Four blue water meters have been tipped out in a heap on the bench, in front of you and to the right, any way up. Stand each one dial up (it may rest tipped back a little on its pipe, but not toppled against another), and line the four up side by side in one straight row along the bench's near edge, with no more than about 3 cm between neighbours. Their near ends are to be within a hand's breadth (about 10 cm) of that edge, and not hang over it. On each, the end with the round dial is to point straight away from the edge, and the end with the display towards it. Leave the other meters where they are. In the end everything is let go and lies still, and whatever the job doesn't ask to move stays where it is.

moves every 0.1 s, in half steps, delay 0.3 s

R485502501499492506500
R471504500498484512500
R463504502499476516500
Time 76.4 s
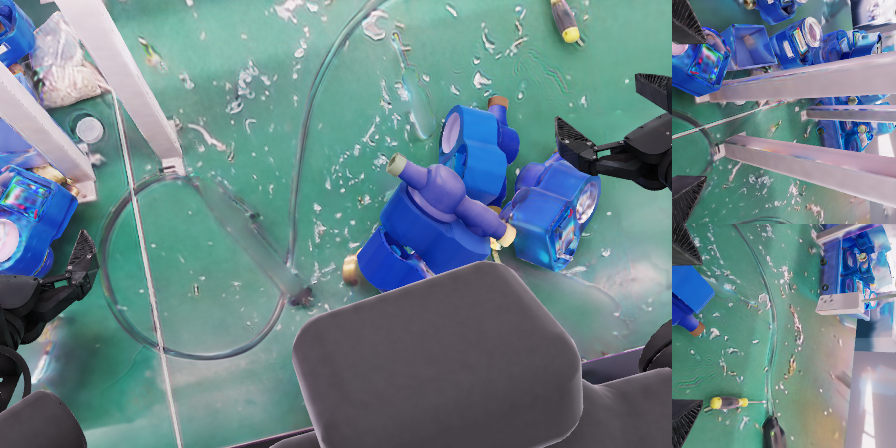C576 R572734348460559571588502548108e596719226 L413735309503560580600499497109e446722193

R454504503498470520500
R455506501496470520500e542488525
R453504500496470518500e545486530
R458506497497468514500
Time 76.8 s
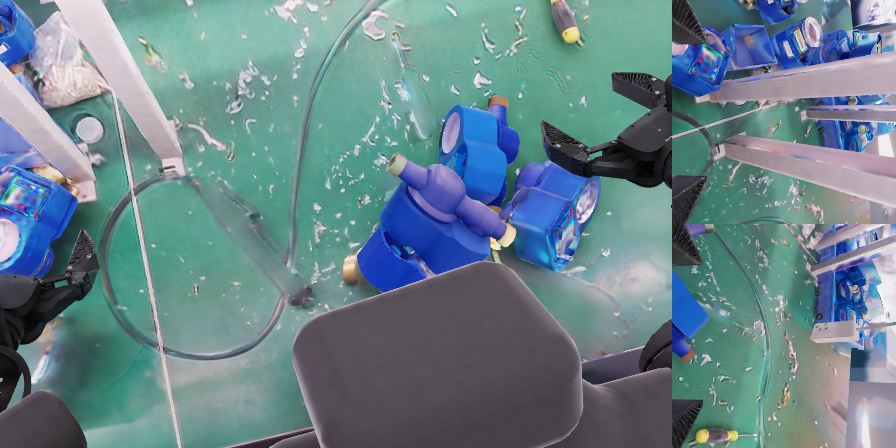C576 R564735347444555563579512560108e598719228 L413735309503560580600499497109e446722193

R450504494497464514500
R451504492495464513500
R451504490496464511500
R453504488496464509500
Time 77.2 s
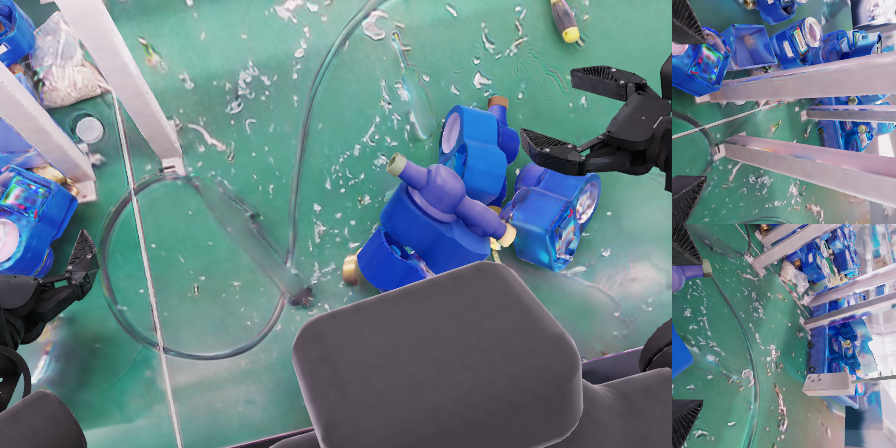C576 R554736346424547546560523576108e605717234 L413735309503560580600499497109e446722193

R454504484496464509500
R455504482495462505500
R457504481495462503500
R459504481496462501500
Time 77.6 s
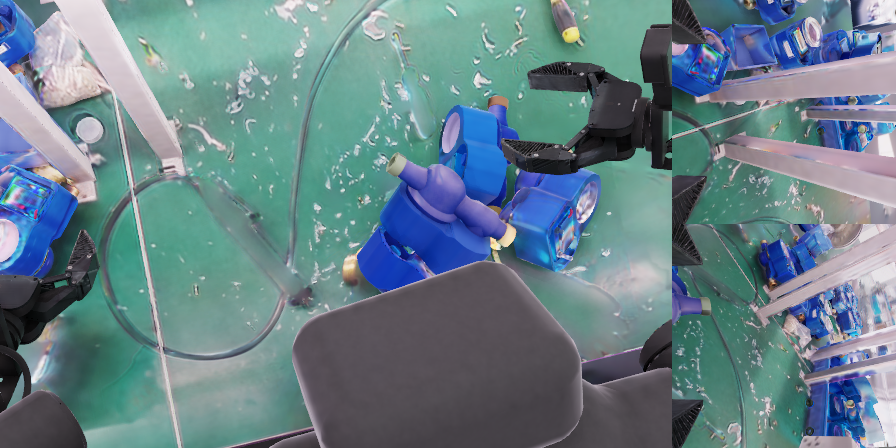C576 R543737343411541522536530588108e610716245 L413735309503560580600499497109e446722193

R459508479494462501500
R464508478495462497500
R468510477495462495500
R470512477495462493500
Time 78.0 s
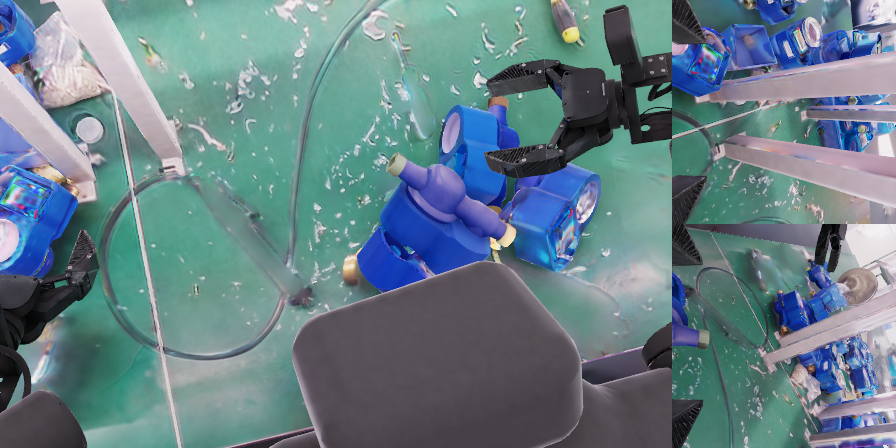C576 R533738337408538491506536593108e613713259 L413735309503560580600499497109e446722193

R472514478496464491500
R476516479495464487500
R480518479495464483500e496462579
R483518484496466481500e496456579
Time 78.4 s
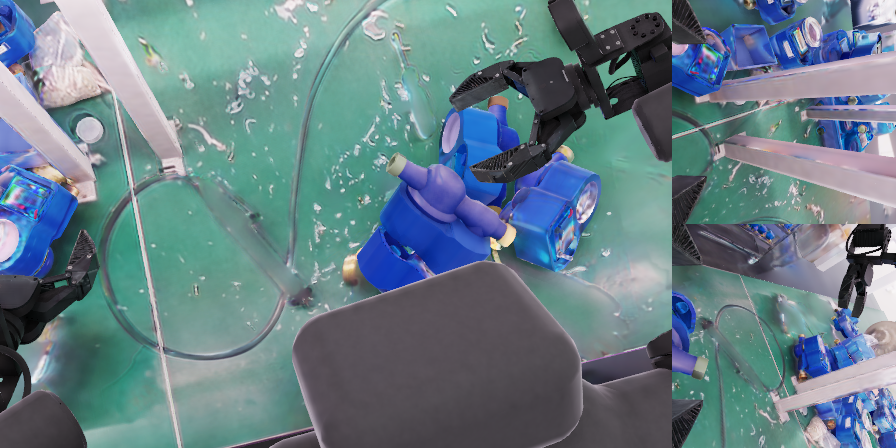C576 R528741332414541468485540591108e612710271 L413735309503560580600499497109e446722193

R493522486495468476500
R493524486495470476500
R490522488495474474500
R490522490495478474500e469464561
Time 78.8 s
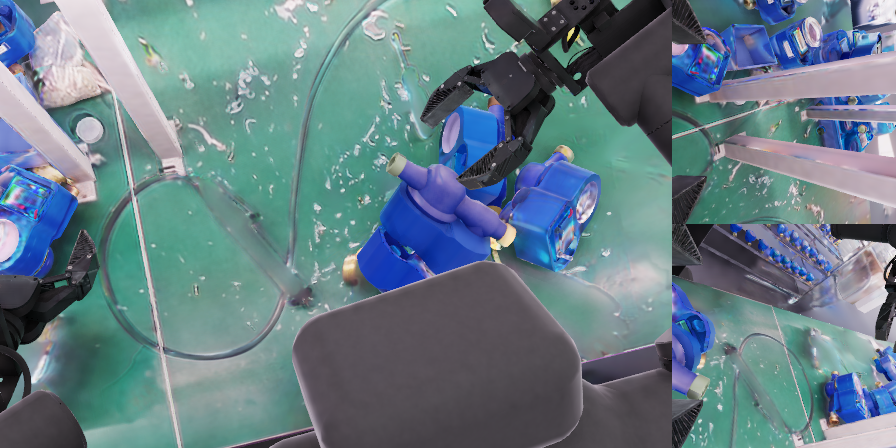C576 R524745327431548446468547582108e610704286 L413735309503560580600499497109e446722193

R493520494495480474500e471460559
R507522504496484471500
R504520503496486471500
R500520502496490469500
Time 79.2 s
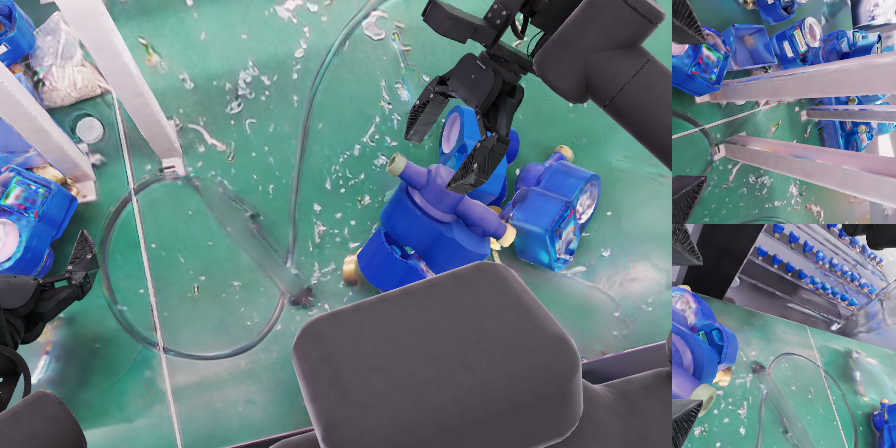C576 R522750324451556433464557574108e603699298 L413735309503560580600499497109e446722193

R503520507497492467500e459456549
R509516514499496465500
R512516519502500462500
R513514517500504461500
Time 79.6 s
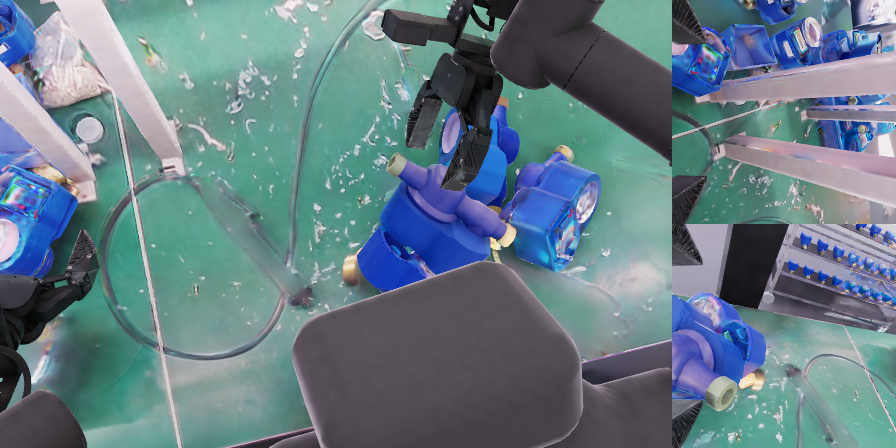C576 R524755324471562427472567569108e595694307 L413735309503560580600499497109e446722193

R512510519501508464500
R507504514502506480500
R502506500502502490500
R501512494500504492500e492480511
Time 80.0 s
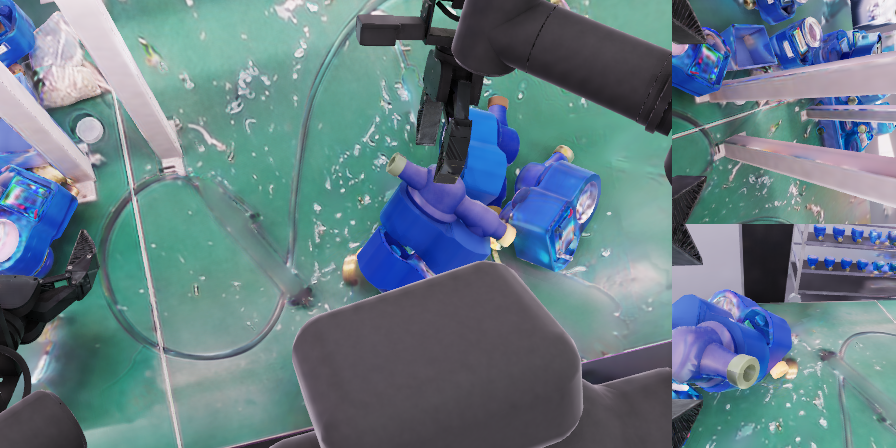C576 R527759327487568428493572569108e587686314 L413735309503560580600499497109e446722193

R500512492500502492500e489476512
R504508499504502493500
R501510496501502494500
R502510492499502494500
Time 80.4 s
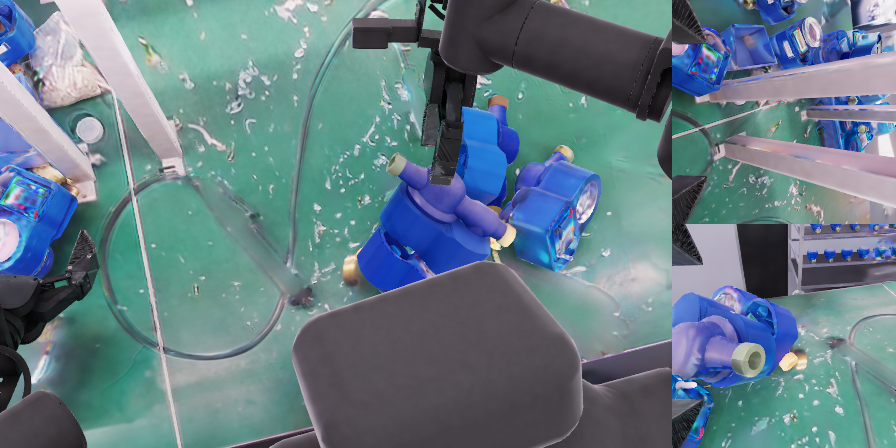C576 R528761327490569428502572569108e584683317 L413735309503560580600499497109e446722193

R500512492501502494500e490482510
R499510494e492478511
R501500504
hold
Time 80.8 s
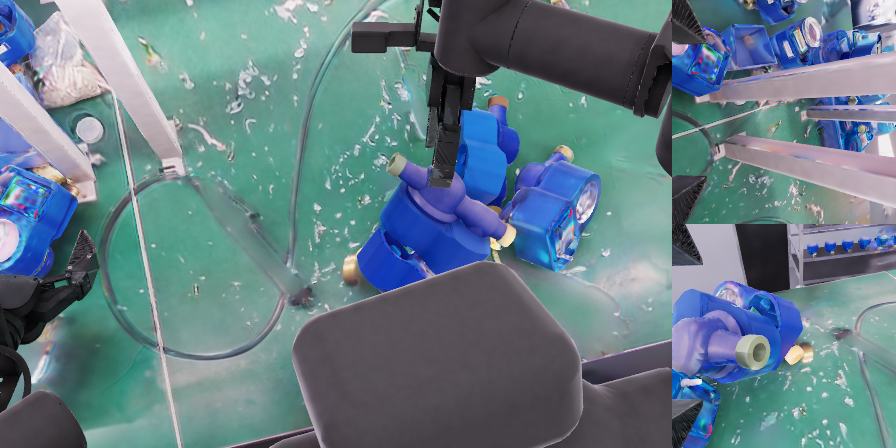C576 R529763326492570429507572569108e583682318 L413735309503560580600499497109e446722193

hold
hold
R496522479502500498500
R496544460
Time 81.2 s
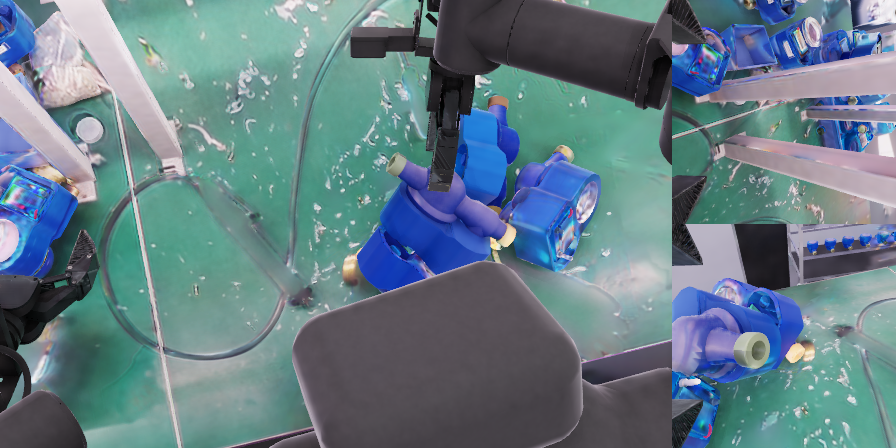C576 R529764326492570429507571570108e582680318 L413735309503560580600499497109e446722193

R497540454
R501534464
R499534465500500500500
R503532468
R504526472
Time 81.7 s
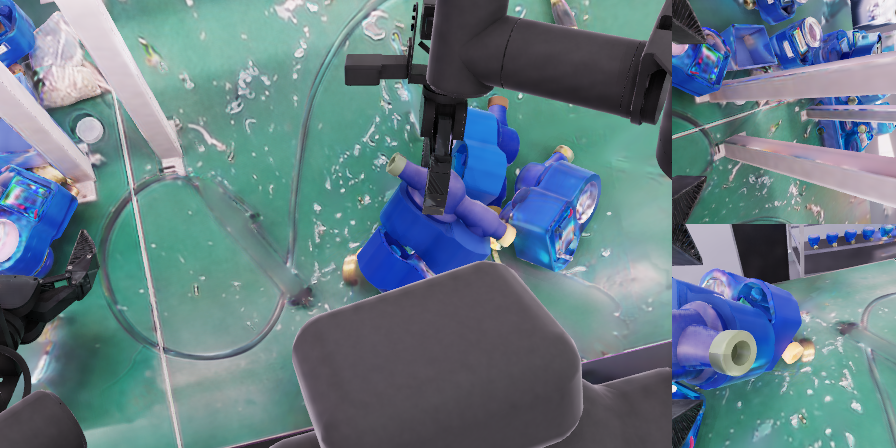C576 R528771320493572430507570571108e582683317 L413735309503560580600499497109e446722193

R503514486500502500476
R503504495500502500476
R506500499500502498480
R506500499500502498492
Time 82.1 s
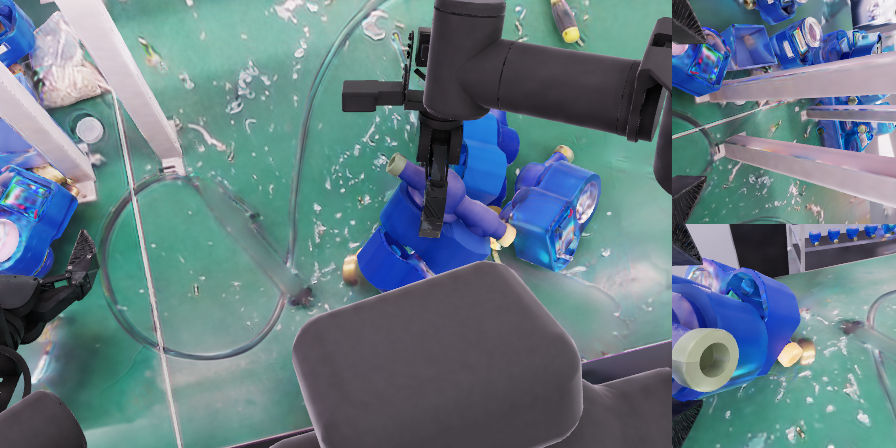C576 R527776314493572431507570571106e583687315 L413735309503560580600499497109e446722193

R505498495
R505498497
R503498496
R502498498498500500460
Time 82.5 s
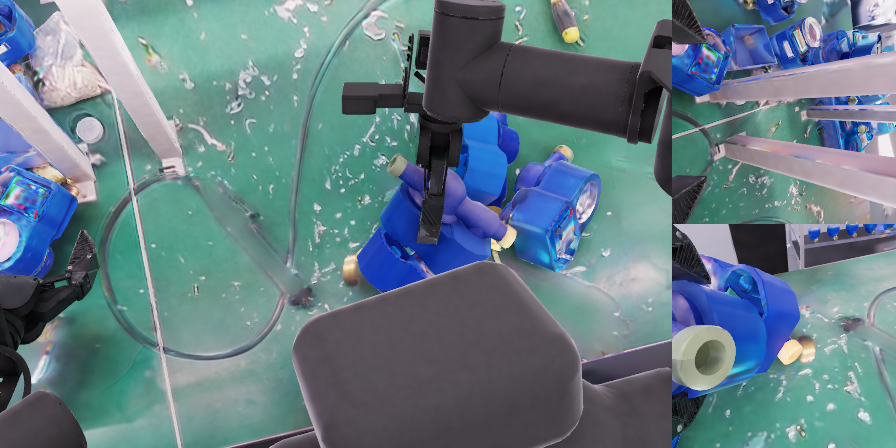C576 R527777314493573432508569572085e583687315 L413735309503560580600499497109e446722193

R502500498498500500460
R500500500498500500460
hold
hold
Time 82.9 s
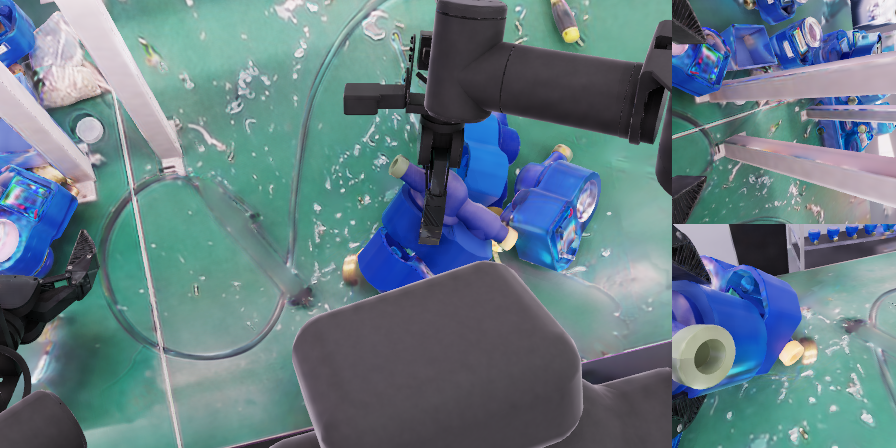C576 R528777314493572431508569572085e584687315 L413735309503560580600499497109e446722193

R492492507
R489486512
R482472517
R477460520
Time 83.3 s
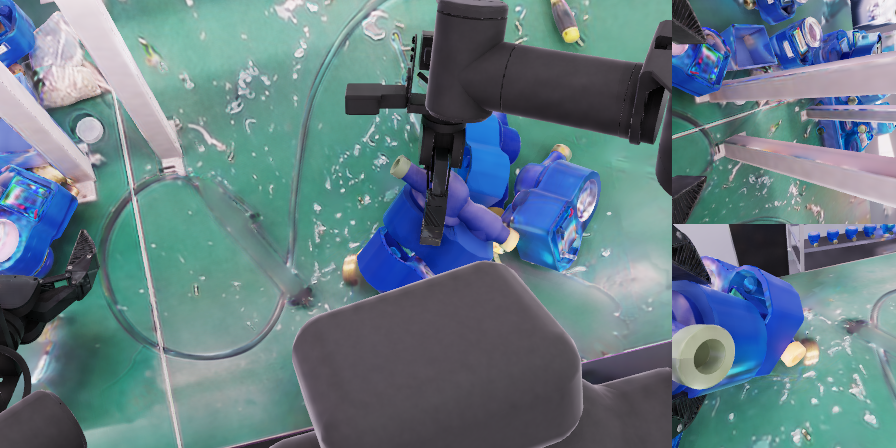C576 R528777314493571430508570571085e583687315 L413735309503560580600499497109e446722193

R476446519
R474438517
R474426515
R475416511e496444522
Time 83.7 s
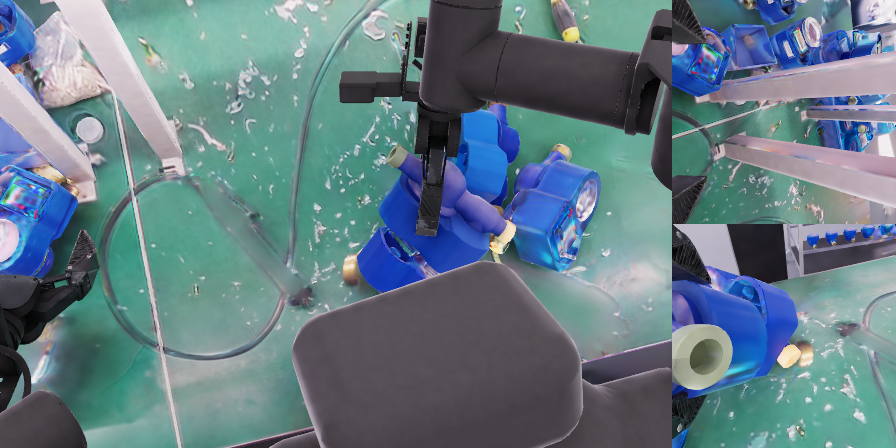C576 R526772316494571430509570571085e582684316 L413735309503560580600499497109e446722193

R482444508e499458516
R495480513
R499498504
R498496502
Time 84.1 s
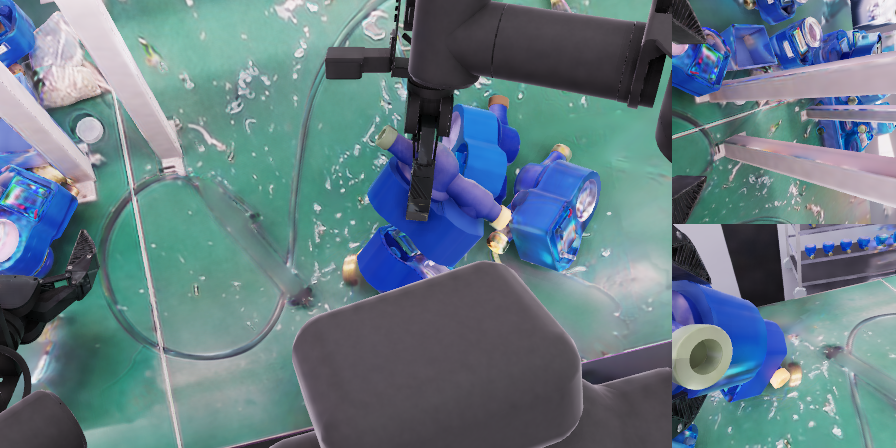C576 R522758318493571430508571570085e581677319 L413735309503560580600499497109e446722193

R498496502
R498496502
R498496502
R498496502
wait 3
R498488500
R498476500
R498472498496502509490
R499476496492502517490
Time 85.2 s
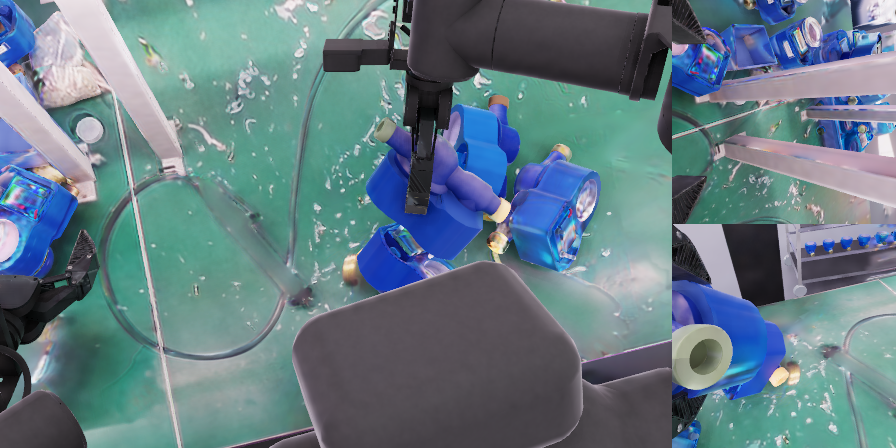C576 R522757319494572431508570571085e581675320 L413735309503560580600499497109e446722193

R500482490488502520490e536494493
R497486485487502524490e537498491
R495488493490506529490 Le488494491
R493486492491510533490 Le486492491
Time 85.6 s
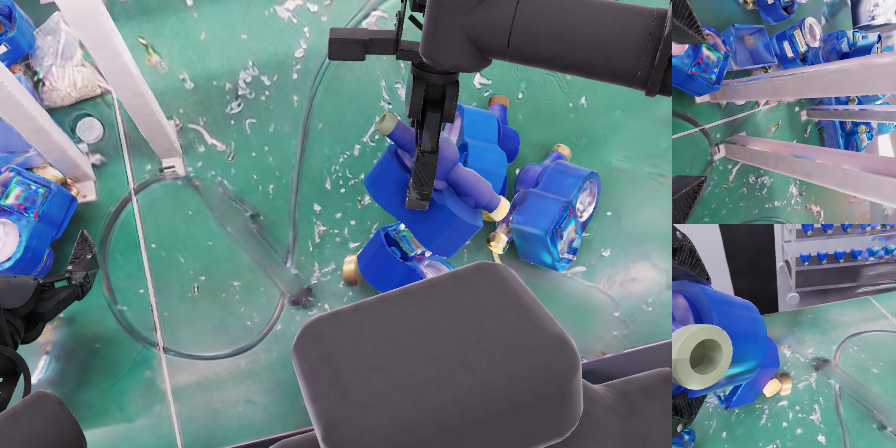C576 R520751317486566426500574567085e586674319 L413735309503560580600499497109e446721193

R486484487492510537490 L495500497
R484484490494512538490
R481482492497516536490
R478480496499518535490
